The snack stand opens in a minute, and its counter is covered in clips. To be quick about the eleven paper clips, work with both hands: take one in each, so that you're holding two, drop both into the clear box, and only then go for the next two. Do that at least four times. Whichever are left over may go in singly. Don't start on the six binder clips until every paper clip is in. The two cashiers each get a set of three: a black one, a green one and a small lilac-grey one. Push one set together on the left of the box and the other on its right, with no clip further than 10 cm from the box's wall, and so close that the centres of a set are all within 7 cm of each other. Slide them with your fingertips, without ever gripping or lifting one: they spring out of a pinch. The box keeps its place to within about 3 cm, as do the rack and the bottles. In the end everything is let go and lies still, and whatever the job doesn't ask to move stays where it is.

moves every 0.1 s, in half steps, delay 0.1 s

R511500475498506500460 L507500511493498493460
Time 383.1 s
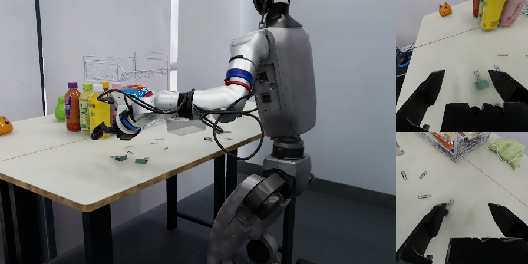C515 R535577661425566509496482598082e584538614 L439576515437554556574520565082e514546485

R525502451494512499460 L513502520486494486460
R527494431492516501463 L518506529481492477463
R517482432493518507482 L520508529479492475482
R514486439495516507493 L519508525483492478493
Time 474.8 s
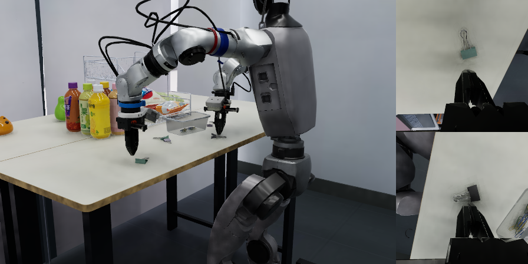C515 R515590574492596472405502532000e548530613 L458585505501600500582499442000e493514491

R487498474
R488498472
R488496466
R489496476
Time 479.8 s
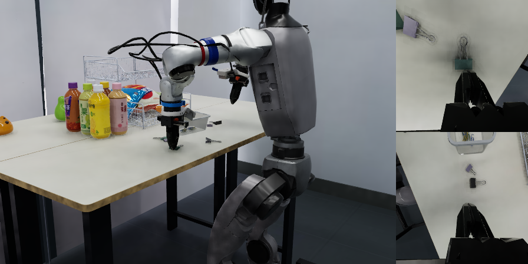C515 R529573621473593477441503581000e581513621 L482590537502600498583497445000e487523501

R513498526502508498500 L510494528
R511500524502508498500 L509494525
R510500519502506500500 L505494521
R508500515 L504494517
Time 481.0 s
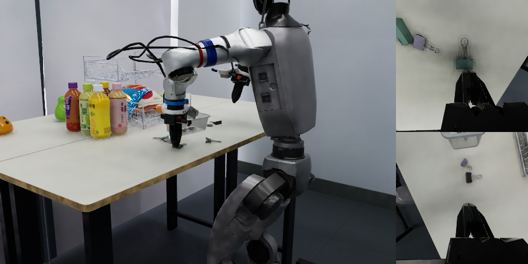C515 R531573625472594479445502583000e582512621 L483590540501600499583499444000e487524503

hold
hold
hold
L496492497507494495500
L495482493513490492500
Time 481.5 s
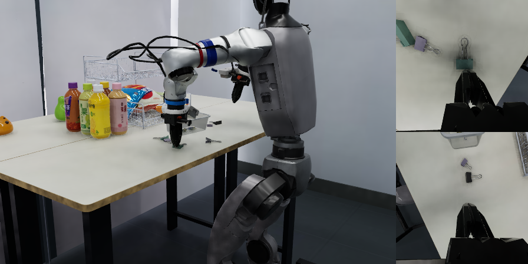C515 R531573625472594479445502583000e582512621 L483589541501600500582499443000e487524502

L489486489518486488500
L487496488520486487500
L491510495513490490500
L494518499506496497500
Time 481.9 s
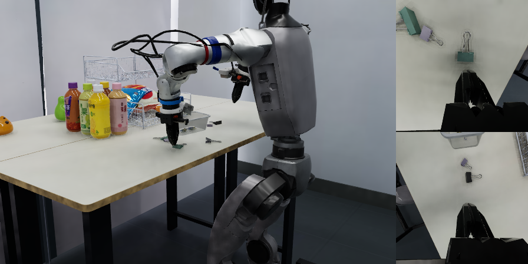C515 R531573625472594479445502583000e582512621 L482588539507599510586499450000e489522497

L499514504
L504508503
L507504505
L511502511
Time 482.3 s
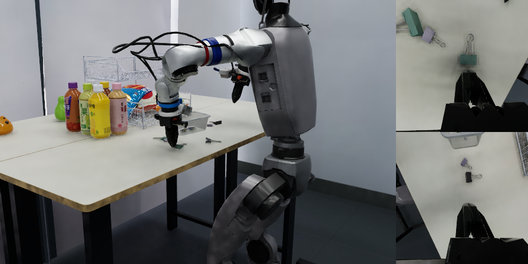C515 R531573625472594479445502583000e582512621 L482589540508599512587499451000e489523498

L524500535
L533500553
L529502540
L524502535496496499500
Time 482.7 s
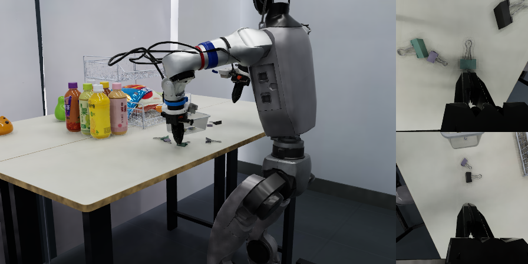C515 R531573625472594479445502583000e582512621 L486589548508599513586499449000e487527503

L523500539
L526498546
L511500522
L508500517
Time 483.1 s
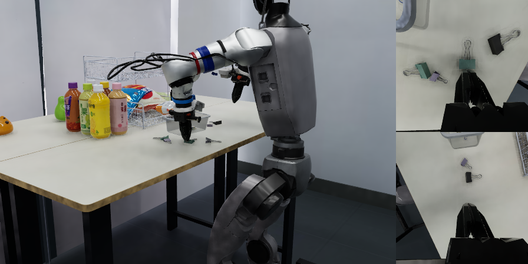C515 R531573625472594479445502583000e582512621 L491589556509599512586498449000e486531511

L508500519
L511500524
L508500517
L506500515
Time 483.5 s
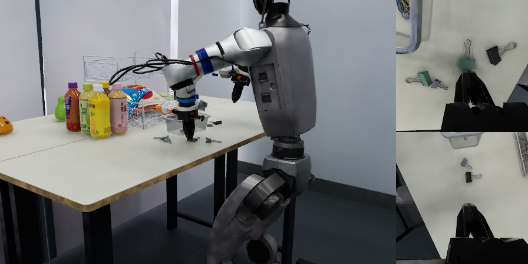C515 R531573625472594479445502583000e582512621 L493590559509599512587498450000e486532516

L504500513
L504500513
L504498515
L504498513
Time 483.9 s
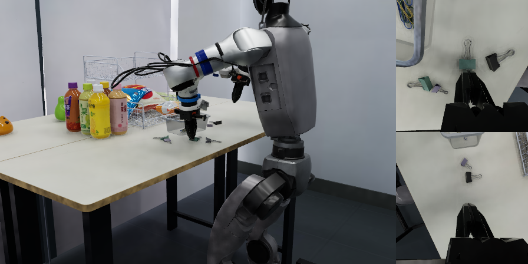C515 R531573625472594479445502583000e582512621 L495590562508599511587498450000e486534519

L501498506
hold
hold
hold
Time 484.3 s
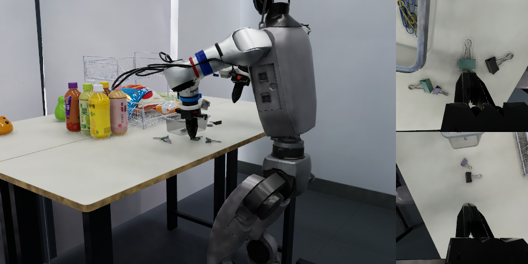C515 R531573625472594479445502583000e582512621 L495589563508599511587498451000e486533520

L496494499504514499500
L492488497506528497500
L493488495507538493500
L494492497507542491500
L490498497507542491500
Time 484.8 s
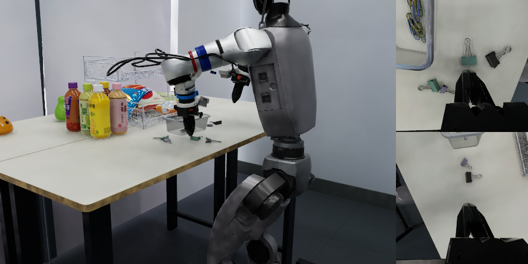C515 R531573625472594479445502583000e582512621 L494587563513598514579499438000e485529517

L486500496507542493500
L486506496507542493500
L484508496507542493500
L489518494503526494500
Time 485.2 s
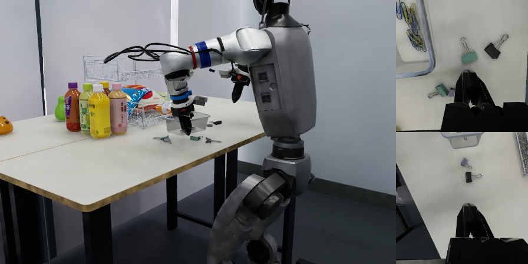C515 R531573625472594479445502583000e582512621 L492587563521596516561499421000e484526514

L493524493500512498500
L501520494
L506510497
L512504504
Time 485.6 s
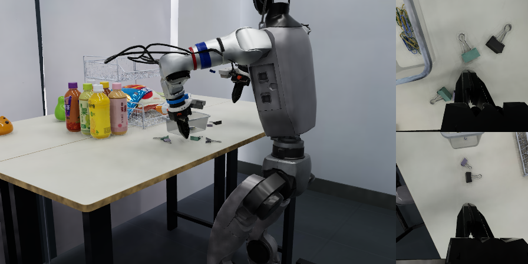C515 R531573625472594479445502583000e582512621 L491589563524596515555499416000e484527515

L519504507
L542502520
L558502532
L547500526
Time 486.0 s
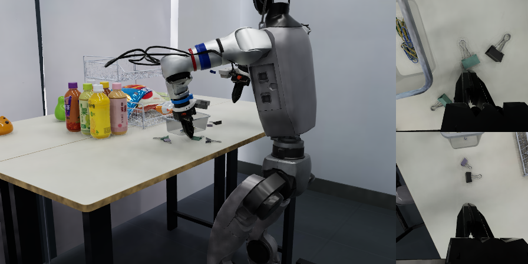C515 R531573625472594479445502583000e582512621 L495589566524596515554500416000e485529517

L545502524
L553500529
L547500526
L545500526
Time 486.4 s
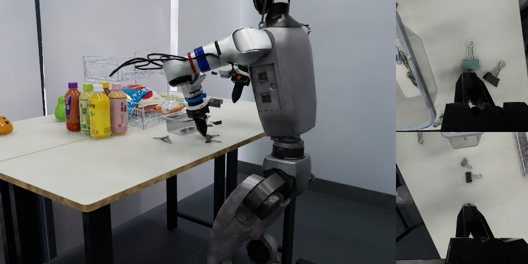C515 R531573625472594479445502583000e582512621 L505589572524596515554499416000e486532525

L550500531
L547498528
L535498525
L533500525
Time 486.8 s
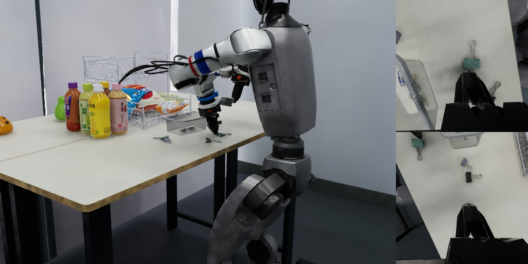C515 R531573625472594479445502583000e582512621 L514590577524596514554499416000e489535532

L537500525
L528500520
L515498512
L498478502
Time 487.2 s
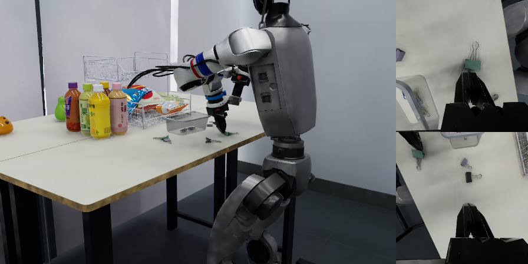C515 R531573625472594479445502583000e582512621 L520590581524596514554499416000e491536538

L487458492
L495464493
L503482494
L504496499
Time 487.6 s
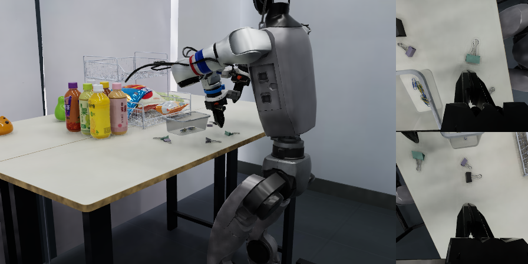C515 R531573625472594479445502583000e582512621 L518585581523596515555499416000e490533538

L504496501
L502498500
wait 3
R498504471498510502500 L492498487504508503500
R496506441497520506500 L483498476507516505500
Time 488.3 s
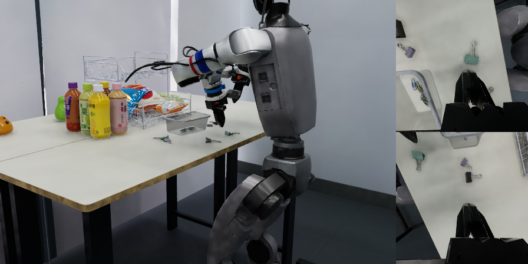C515 R531573625471594480446501584000e582512620 L518584581524596514555499416000e490533537

R495506419493524507500 L478500469509522505500
R493506414493526507500 L480500467511524506500
R492510412493526507500 L480500465511526506500
R495512415493526507500 L484500466509526505500
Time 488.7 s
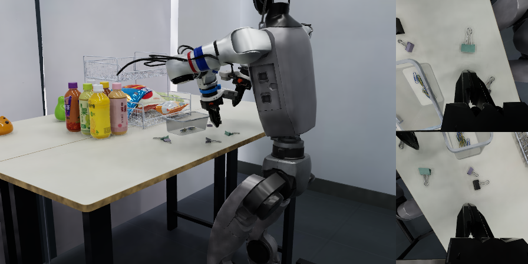C515 R530575614464592484459500591000e584512620 L514583576522596518545506411000e486530530

R495514413493524507500 L487500464510526503500
R495516413495526507500 L485500464510526501500
R495516413495524507500 L483502463510524501500
R497518415495526507500 L485504464510524501500
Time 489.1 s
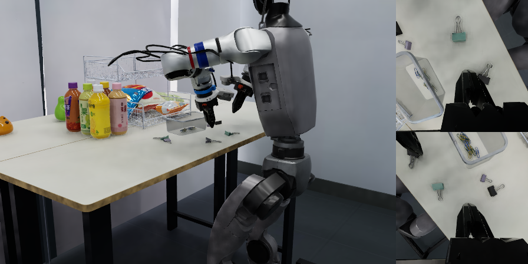C515 R528577600457590489475500597000e583518620 L510582570522595521533513406000e484527520

R499520417495526507500 L485506462510524501500
R503520420495524505500 L487506464510524501500
R503512444496516503500 L493506475506518499500
R506512454498512502500 L495508479504514499500
